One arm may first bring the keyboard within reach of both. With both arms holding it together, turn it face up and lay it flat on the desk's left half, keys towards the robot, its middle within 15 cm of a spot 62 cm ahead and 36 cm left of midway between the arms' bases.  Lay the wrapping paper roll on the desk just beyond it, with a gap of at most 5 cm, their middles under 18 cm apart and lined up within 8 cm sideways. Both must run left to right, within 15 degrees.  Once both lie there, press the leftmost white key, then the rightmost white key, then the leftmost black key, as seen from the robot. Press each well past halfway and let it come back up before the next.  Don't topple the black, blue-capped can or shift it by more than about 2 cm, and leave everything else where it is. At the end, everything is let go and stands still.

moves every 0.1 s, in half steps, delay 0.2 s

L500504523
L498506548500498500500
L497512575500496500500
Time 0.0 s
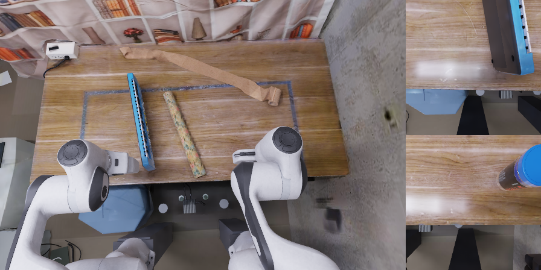C574 R548716285501600500600499503079e550632169 L421719277500600498600500504078e425631165

L497520598
L496526609496492499500
L497530613494492500500
L495532615494492500500
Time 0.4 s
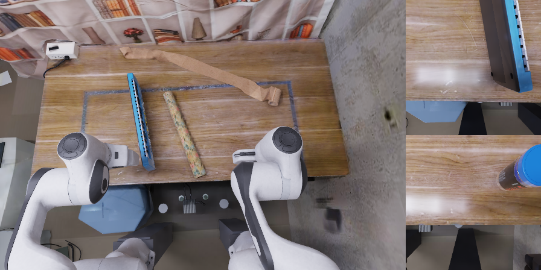C574 R548716285501600500600499503079e550632169 L421719287500600501600500504078e425629174

L497530613496492499500
L497528613496492501500
L497526613498490501500
L496524611498490501500
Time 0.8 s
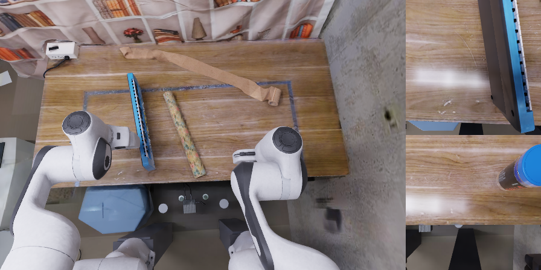C574 R548716285501600500600499503079e550632169 L420721300500600500600500507078e424625189

L496524611498492501500
L496524611498492501500
L496524609498492501500
L496526611498492501500
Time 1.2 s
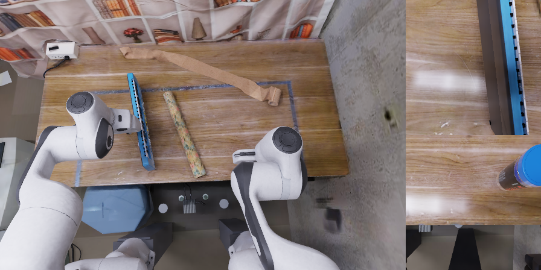C574 R548716285501600500600499503079e550632169 L420724316500600500599500510078e424626206

L496526611498492501500
L496526611498492501500
L496526611498492501500
L496526611498492501500
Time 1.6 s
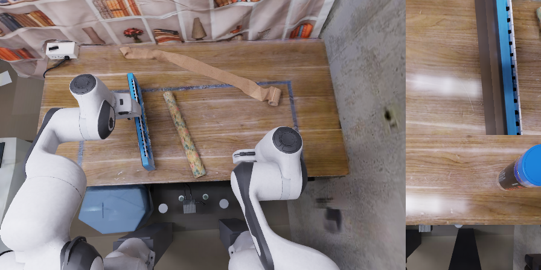C574 R548716285501600500600499503079e550632169 L419725329500600500599500512078e423628219

L495524607496492501500
L495524607496492501500
L495524607494492502500
L495522600496492501500
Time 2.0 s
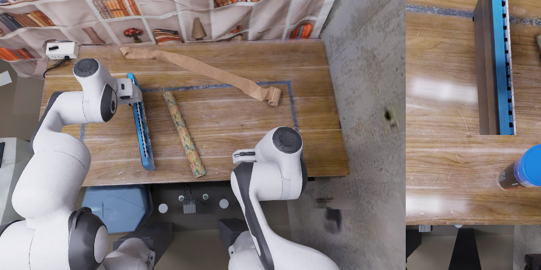C574 R548716285501600500600499503079e550632169 L419728346500600502599499515078e422633233

L496520578496494501500
L497518567496494501500
L498516556494496502500
L497512550494496502500
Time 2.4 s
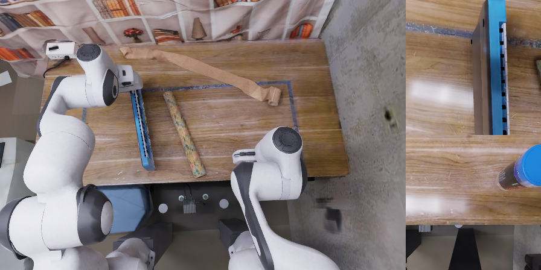C574 R548716285501600500600499503079e550632169 L418730358500600502598499518078e422639243

L498510546496496501500
L498510540496496501500
L498512533496496501500
L499512529496496501500
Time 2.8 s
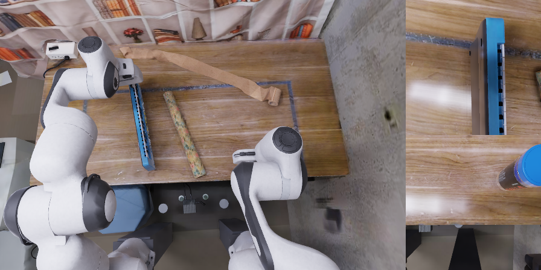C574 R548716285501600500600499503079e550632169 L418731363500600501598499518078e422643248

L499510527496496501500
L498510525
L498510523
L498510517
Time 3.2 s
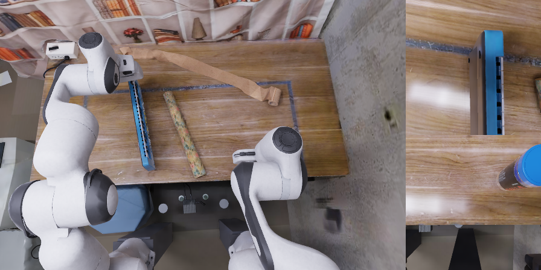C574 R548716285501600500600499503079e550632169 L418731367500600501598499519078e422646251

L499510513
L500508508
L499508504
L499506504
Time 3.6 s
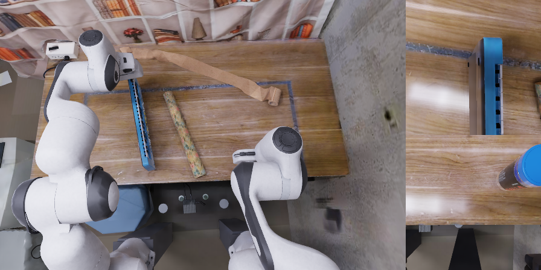C574 R548716285501600500600499503079e550632169 L418732369501600501598499519078e422647253

L499506502
L501506502
L501508502
L501508502
L499508502
L499508502
L501508502
L501508502
L503522528497496503500
L507534556495496503500
L511548580495496505500
L510546570495498505500
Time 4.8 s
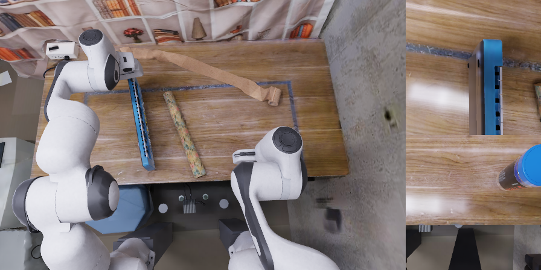C574 R548716285501600500600499503079e550632169 L418732371501600501598499520078e422650255

L511558574496498507500
L509562572496498509500
L506558569496498509500
L504572553498498507500
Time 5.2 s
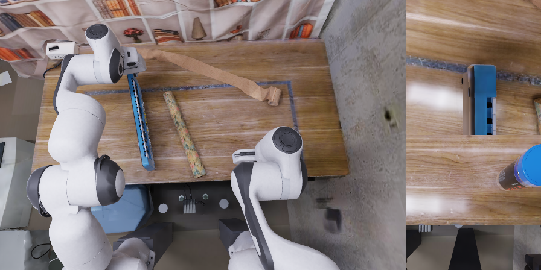C574 R548716285501600500600499503079e550632169 L419739380500600500598500520078e422659263

L499586537498498507500
L497580521498498507500
L496566516500498506500
R477502506500494500500 L495542514502498506500
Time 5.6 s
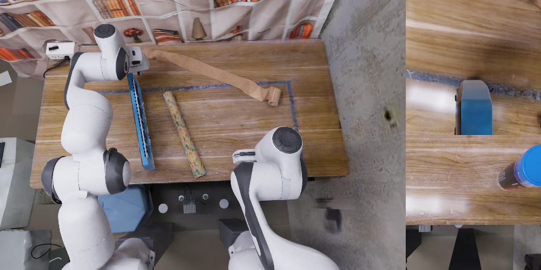C574 R548716285501600500600499503079e550632169 L420748385499600499598501520078e422668269

R452506515500486500500 L497522511502498506500
R425508522500478500500 L496510509502498506493
R404512529499472502500 L496504509502498506493
R396516536497472503500 L496506507502498506486
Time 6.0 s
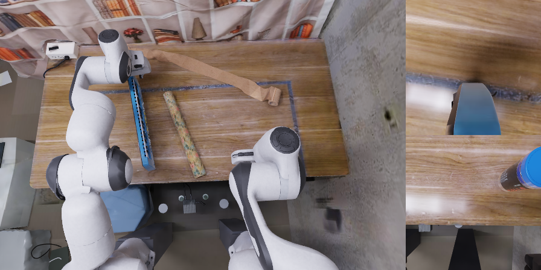C574 R544715285502600501600498507079e550631170 L420755386499600498598501520069e422672271

R421516531497478503500 L496506507502498506486
R422518533495478503500 L481502507500494506486
R418518536495476505500 L465498507500490506486
R406518537495474505500 L452494506500486506486
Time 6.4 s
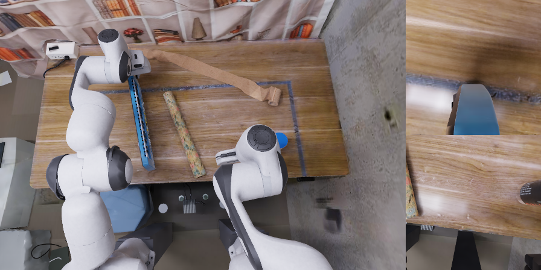C574 R533716288503600502598497518079e551630174 L420754386499600499598501520047e422672271

R423516531495480505500 L458496505500488506486
R419516532495478503500 L441494503499484504486
R416518533495476503500 L428490500499480504486
R404518536497472505500 L412484503499476502493
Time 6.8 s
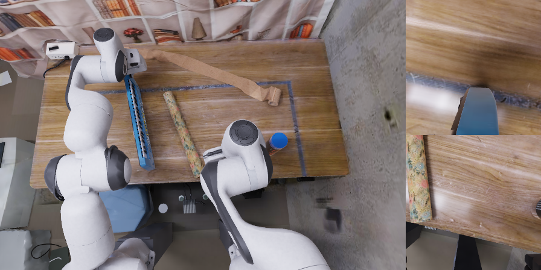C574 R523717291502600501596498528079e551628181 L415753387498600500597502525028e421672271

R423516529497478505500 L428484502499482502493
R419518530495478505500 L426486501498480501493
R415518531495476505500 L425490499498478501490
R401518534495472505500 L416494495498476501490
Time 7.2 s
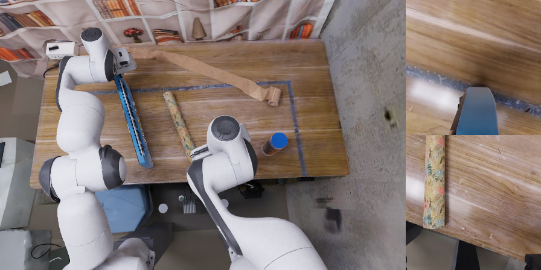C574 R512718294502600502592498539079e549626188 L404752386497600499594503534028e417672271

R421518529495478505500 L437496498499482498490
R417520530495478503500 L435496496499480498490
R413520531495476503500 L430496494499478498490
R401520534495472505500 L419496490499474498490
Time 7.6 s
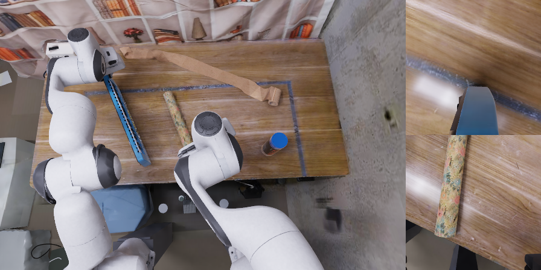C574 R501719298502600501587498549079e547625195 L392752385496600499590505543028e413672270

R421518529495478505500 L438496493499480496490
R419520530495478503500 L433494491501478496490
R416520533495476503500 L430494487501476496490
R403520534497472503500 L421494482501472498490
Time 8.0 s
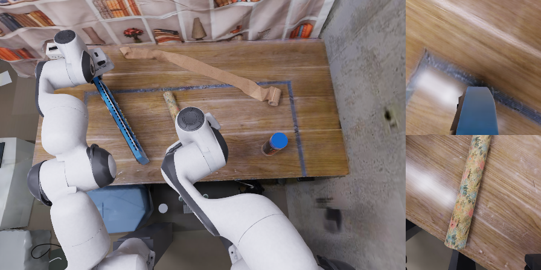C574 R489721301501600500581499559079e543625204 L380752383496600498585505553028e409672270

R423518529497478503500 L441494487499478498490
R419520530497478503500 L440496483501476498490
R418520534498474501500 L436496477501474496490
R406520537498470501500 L426496472501470496490
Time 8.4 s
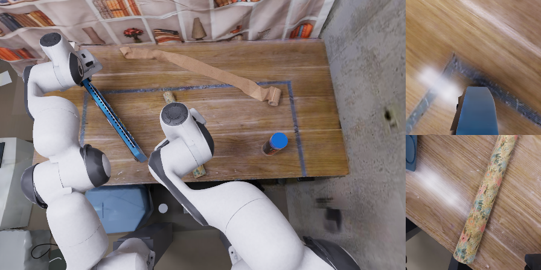C574 R479722304499600499575501566079e540626211 L370752380496600497579505561028e406672269

R426518532499476498500 L444496475501476496490
R424520532499476498500 L442496470501474496490
R420520533499474498500 L441496464501472496490
R410520536498470499500 L433496456501468498490
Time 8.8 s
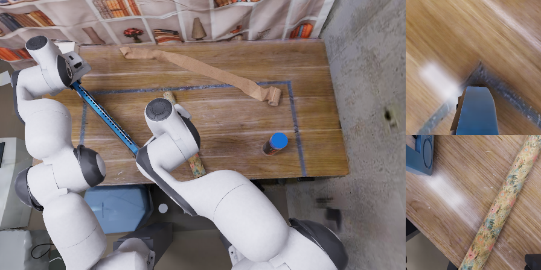C574 R468723307498600499568502574079e536628219 L360751376496600497572505569028e403672268

R429516529498476499500 L451496463501476498490
R425518530497476497500 L450492457501474498490
R422520533497474497500 L448488452503472497490
R410518534497470497500 L439486442503468497490
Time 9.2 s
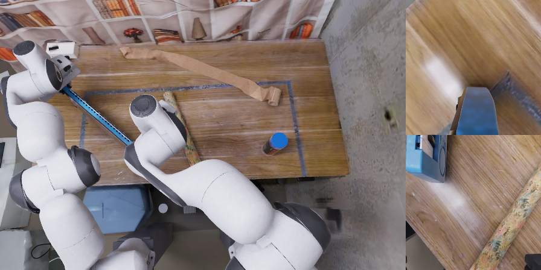C574 R456725310497600499558503581079e531631227 L349753371496600496563506578028e399672267

R427518528497476497500 L454484452503472497490
R423518531497476497500 L452484444503472497490
R420520533499474496500 L455486437503470497490
R414518533499472496500 L454488434505468497490
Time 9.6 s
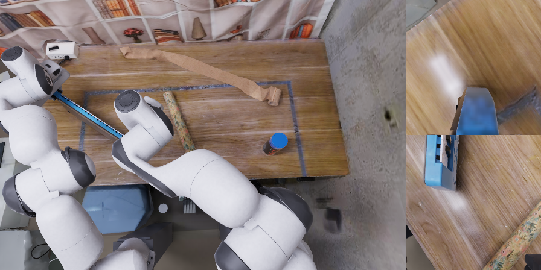C574 R445726313497600498549503587079e526635234 L339753365497600495553506585028e396670265

R427516530499478496500 L464488441505472497490
R434518526497480497500 L470490442503474497490
R445516525499480496500 L478492446503476497490
R450514523499482496500 L481492451503478497490
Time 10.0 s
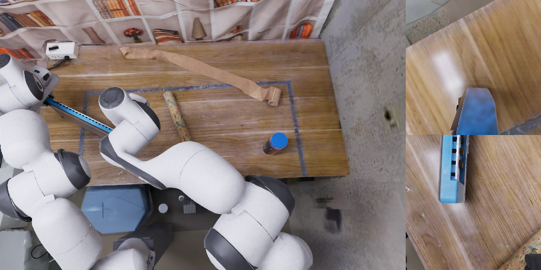C574 R435727316498600497540503592079e521640240 L332753358497600495543506590028e395668263

R454512522499484498500 L484494455503480497490
R459512519499486498500 L487494458503480497490
R465512517499486498500 L490494463504482499490
R471510514499488496500 L491496465504484499490
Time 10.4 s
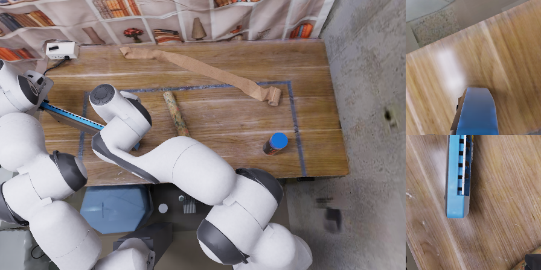C574 R429728319497600497534504594079e518644244 L329753353498600495536505593028e394666261

R473510513499488496500 L491496467504484499490
R474510511499490496500 L491496467504484499490
R474510511501490496500 L491498467504484499490
R480510509501492496500 L494498470503486497490
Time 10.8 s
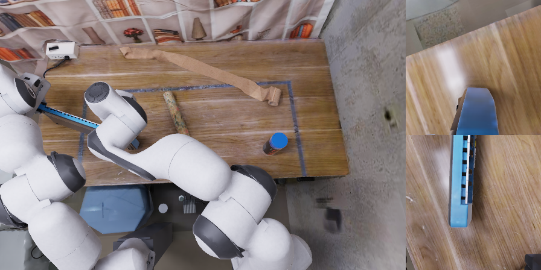C574 R425728320498600496531504595079e515646246 L327753351498600495533505594028e394664260

R486510508501492498500 L497498474503488497490
R489510507499494498500 L498498478501490498490
R494508508499494498500 L501498479502490499490
R494508508499494498500 L501498479502492499490
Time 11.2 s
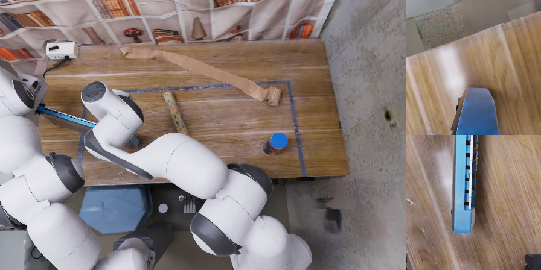C574 R424728320498600496529504596079e514648247 L326753350498600495531505595028e393664260

R493508506499494496500 L501498479502492499490
R495508505499494496500 L501498479502492499490
R495508505 L501498481502492499490
R495508505 L501498481502492499490
R495508505 L502498483501492498490
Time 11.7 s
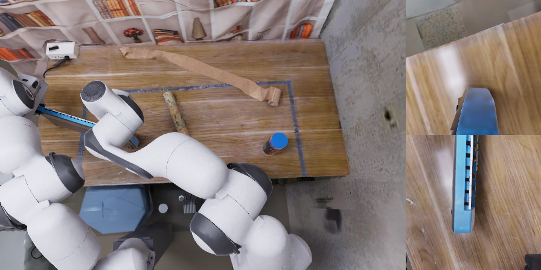C574 R423728320498600496529504596079e514648248 L326753349498600496530505595028e393663259

R495508503 L505498486501494498490
R493508504 L505498488
R495506503 L505498488
R497504503 L505498488
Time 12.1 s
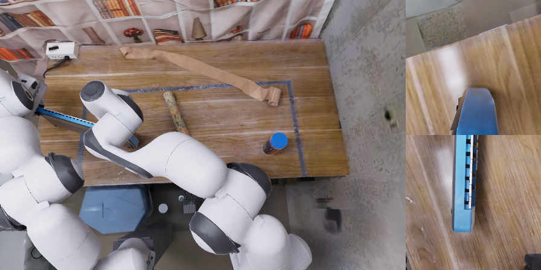C574 R423729321499600496527504596079e514648248 L325753349498600495529505596028e393663259

R499502502 L505498488
L506498490
L509498494
L510498499
